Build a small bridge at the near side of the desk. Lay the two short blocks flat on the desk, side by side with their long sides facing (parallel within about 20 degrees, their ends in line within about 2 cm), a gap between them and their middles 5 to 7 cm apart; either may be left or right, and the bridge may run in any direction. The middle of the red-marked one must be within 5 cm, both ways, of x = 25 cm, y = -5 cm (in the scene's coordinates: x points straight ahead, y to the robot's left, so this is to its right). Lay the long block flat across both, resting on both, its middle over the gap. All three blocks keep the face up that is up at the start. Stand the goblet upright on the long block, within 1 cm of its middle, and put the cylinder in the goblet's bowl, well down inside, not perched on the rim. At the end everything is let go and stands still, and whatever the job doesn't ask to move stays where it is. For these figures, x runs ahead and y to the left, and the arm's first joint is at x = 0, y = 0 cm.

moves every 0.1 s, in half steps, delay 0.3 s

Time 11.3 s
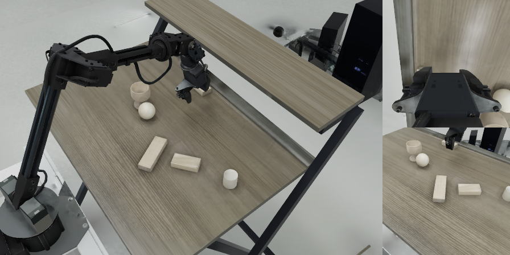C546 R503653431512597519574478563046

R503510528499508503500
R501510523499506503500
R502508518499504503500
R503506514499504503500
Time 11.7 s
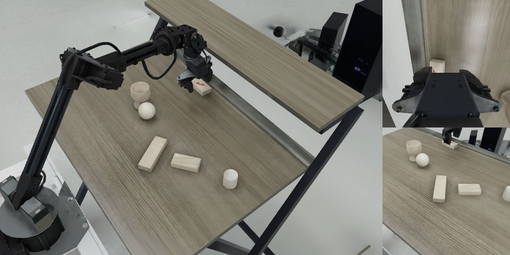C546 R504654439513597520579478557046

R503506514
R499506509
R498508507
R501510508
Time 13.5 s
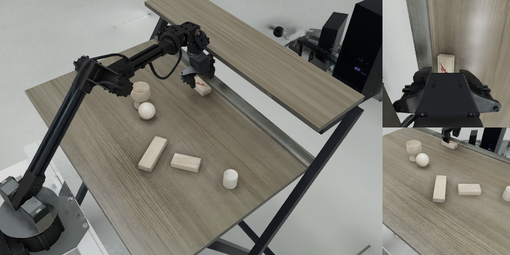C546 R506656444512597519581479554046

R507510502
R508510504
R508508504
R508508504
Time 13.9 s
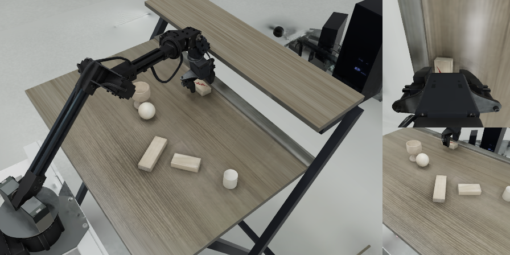C546 R506660444511598518582481554046

R507502502
R507500502504502499460
R507498502504502499460
R505498503504500499466
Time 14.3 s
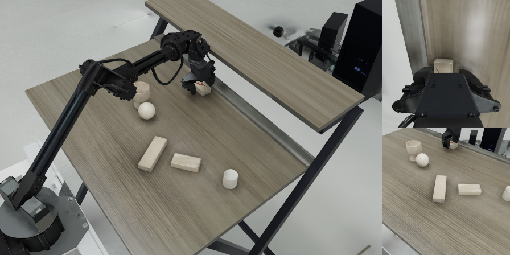C546 R506662444511598518582481554046

R505500503504500499471
R504500499502500499471
R502498499502500499471
hold
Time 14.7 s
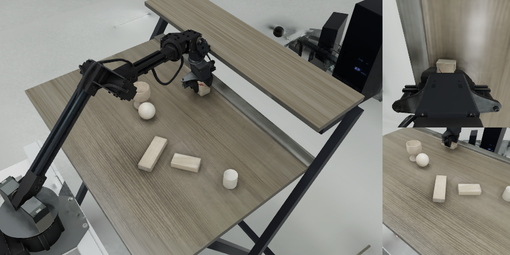C546 R507661445512598519582480553029

hold
hold
hold
hold
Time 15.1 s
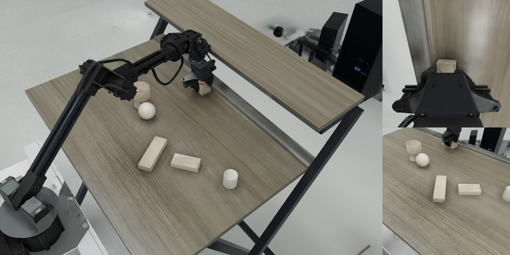C546 R507662445512597519582479553029

hold
R496486482
R493472466501498502490
R488466445500494500490
R491462435501492497490
R492462427501494497490
R494468426503488497490
R494474424502484499490
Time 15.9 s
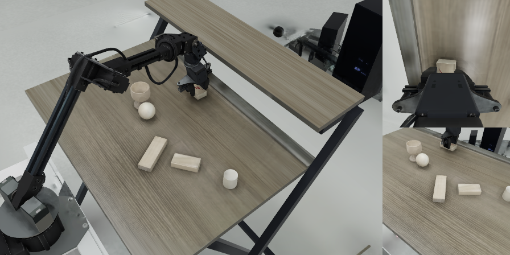C546 R503659436511598518579481558029

R493476422502484499490
R499480448502490499490
R499482448503490501490
R496486436503484501490
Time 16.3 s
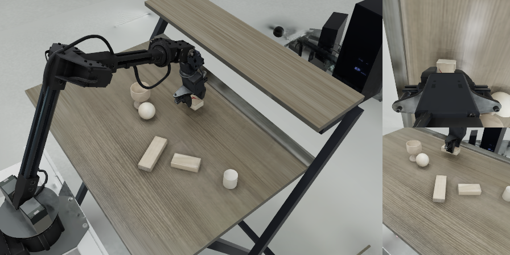C546 R501656422509598518571481568029

R493486422503484501490
R501484445502492499490
R501486447503492501490
R496490436503484501490
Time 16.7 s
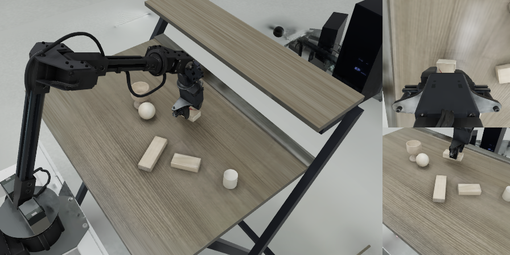C546 R499655410505598519562482576029

R495492422503484503490
R501490445504492501490
R501492445503492501490
R495496434503484501490
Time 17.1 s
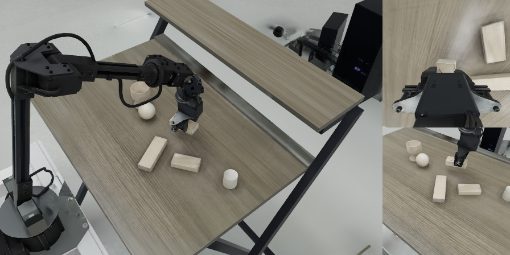C546 R497654399500598520553483583029

R493498422503486503490
R498494442503494503490
R498498444503492501490
R493504435503484501490
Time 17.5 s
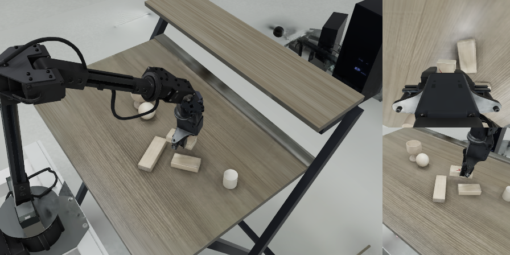C546 R496654387497598521543482589029

R493506429503488501490
R496502442503494501490
R499508458502496499490
R498514469502496499490
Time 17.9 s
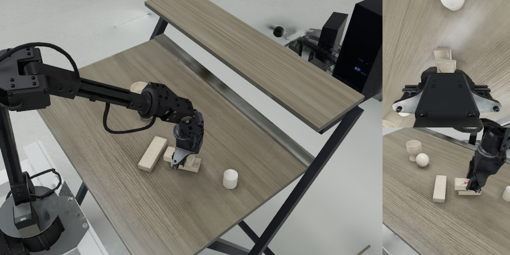C546 R496655376495598521533481593029

R498516475501496502490
R501514478502498499490
R503512482
R500510487501500502490
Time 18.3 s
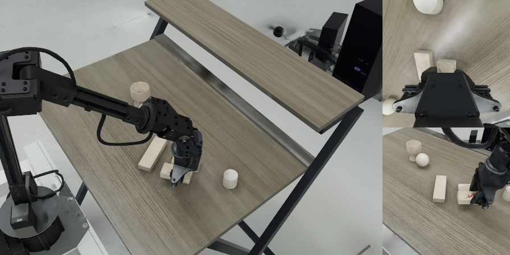C546 R494657370493597521529481594029

R502512493
R501514497
R501512497
R499512498
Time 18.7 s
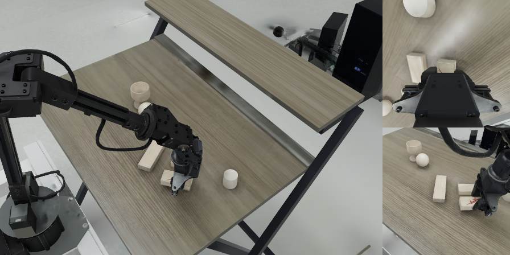C546 R495659367494597521527481594029

R499510498
R499508498
R499504498
hold
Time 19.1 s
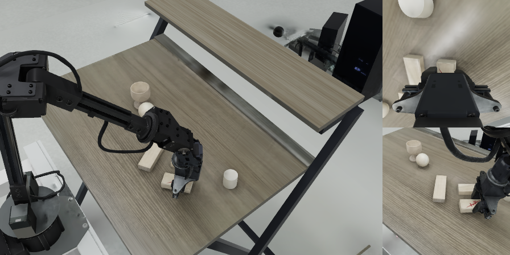C546 R495661367494598521526481595029

hold
R502502499502502499514
R502502499502502499513
R500502500500500500511
R499500498
hold
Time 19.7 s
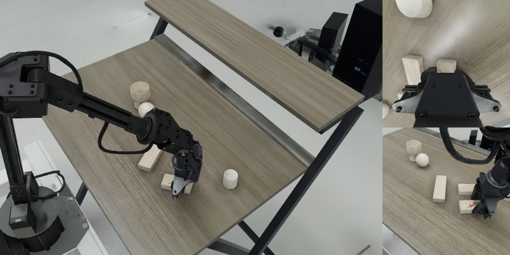C546 R495662367494597522527480594039

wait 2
R501480497499492498500
R504458494498484494500
R491464505498472494507
R482474516497462491507
R480484521495458491500
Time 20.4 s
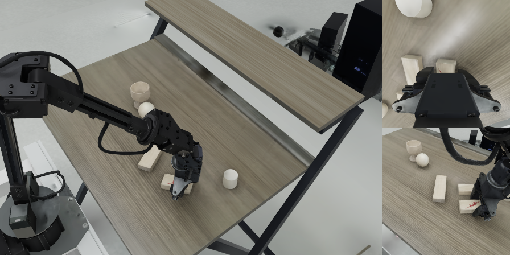C546 R494660366492597522524480595040

R481484525495458491500
R479488526495458491500
R479488526492458490500
R479490526491458491500
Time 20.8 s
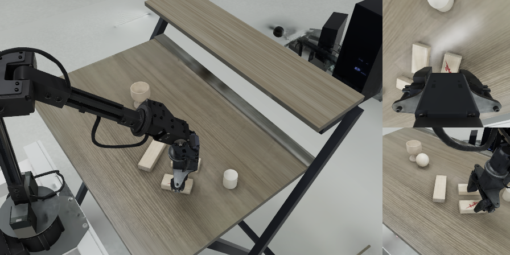C546 R493656369495598520500480598046

R480490528493458492500
R479490526491458492500
R478492524489458493500
R482490529491458492500
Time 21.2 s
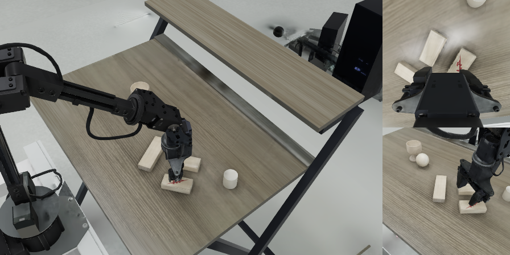C546 R490655374496599515473485595046

R485488530493456492500
R484492528491456492500
R482496527490458495500
R480498528490458495500
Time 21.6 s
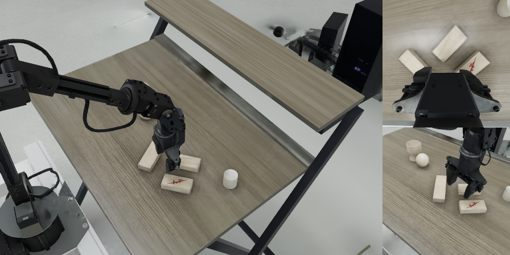C546 R487655378497600509448491585046

R482498527490458495500
R482498527491456497500
R482498529492456496500
R483504525495462497500
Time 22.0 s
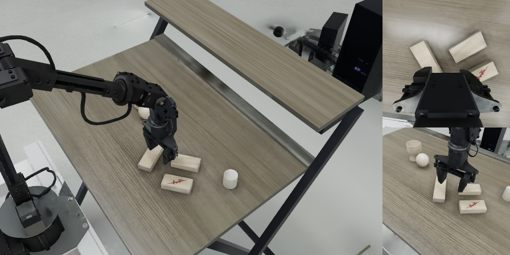C546 R484654383500600503427498569046

R489504523495466497500
R491504518497472497500
R496502514497482497500
R496506506497488499500
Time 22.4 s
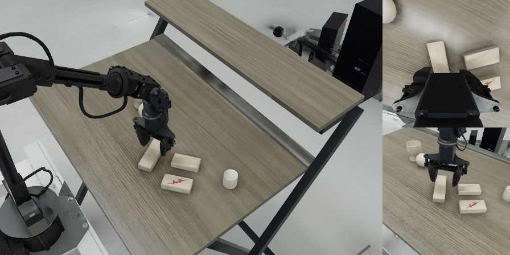C546 R481655387500600501414500551046

R494510502497488499500
R494512502496486499500
R495510504497488499500
R496506501497492499500
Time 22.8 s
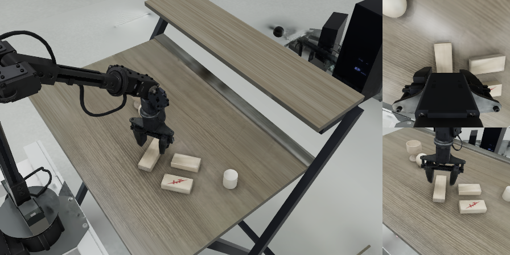C546 R480656389500600500409500542046

R496502501497494499500
R499500503497494499500
hold
hold
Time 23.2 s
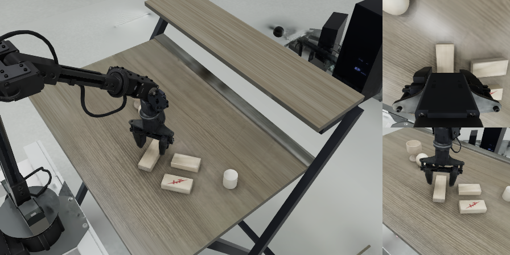C546 R480657389500600499408500539046

hold
hold
hold
hold
hold
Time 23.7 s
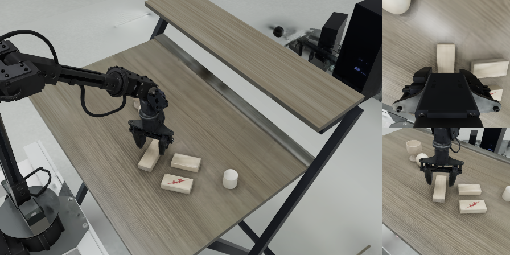C546 R480657389500600498407501537046

R500510500
R500516500
R500518500500502500500
R500518500
R500518500
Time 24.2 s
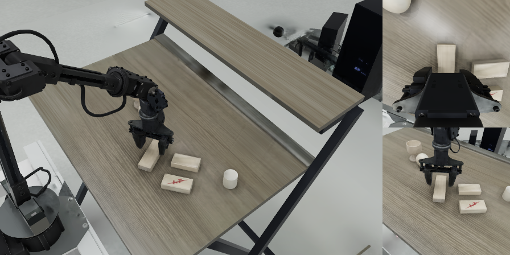C546 R480658389500600498407501536046

R500512500
R499510498
R499510498
R499510498
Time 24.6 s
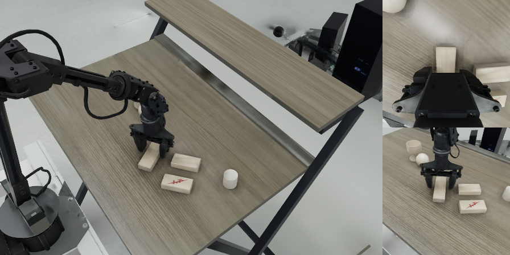C546 R480661389500600498407501536046

R500506500
R500502500502504499460
R500502500502504499460
R500500500502502499466
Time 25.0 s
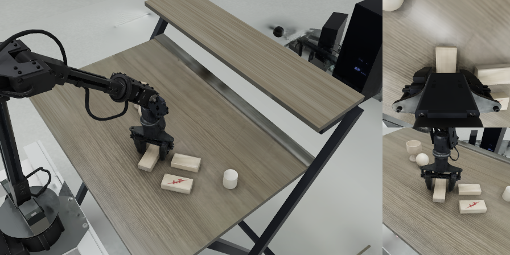C546 R480663389500600498407501536046

R500500500500502500471
R500500500500502500471
R500500500500500500471
hold
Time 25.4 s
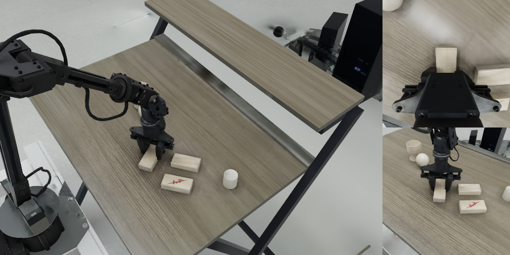C546 R480663389500600498407501536029

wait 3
R508480497502500499490
R515460495
R530454482504500499490
R542454473
R553470455502502499490
R554484453500500500490
R549490456
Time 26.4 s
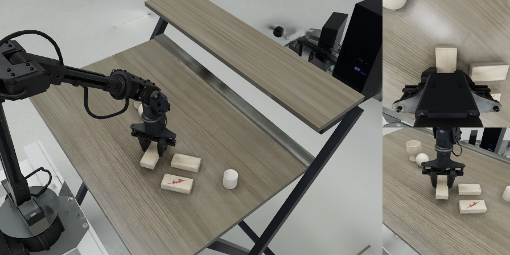C546 R482658387500600498406501533029

R530494471
R524502477501502502490
R525504479
R526504477
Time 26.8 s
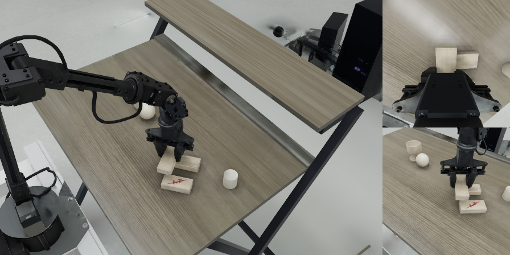C546 R491655380502600499405503532029

R523502480500502500490
R515502487
R506506492
R503508495501500502490
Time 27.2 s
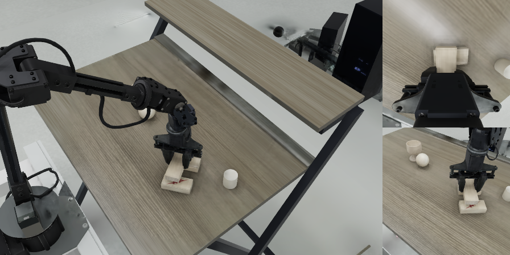C546 R495656376502600498405502531029

R500512494
R500510494
R501508496
R503510495
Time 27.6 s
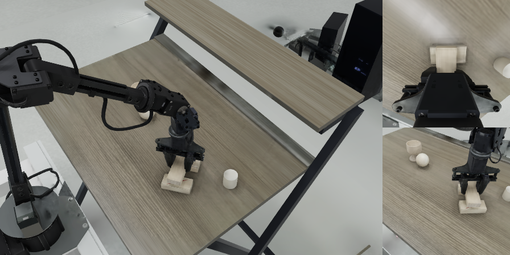C546 R495657376501600498405502530029

R503506497
R503504497
R503500497
R503500497
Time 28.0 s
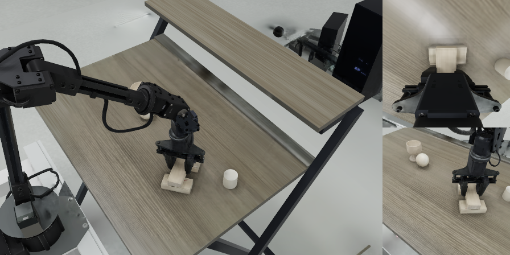C546 R495659376501600498405502530029

R503500497
R503498497
hold
hold
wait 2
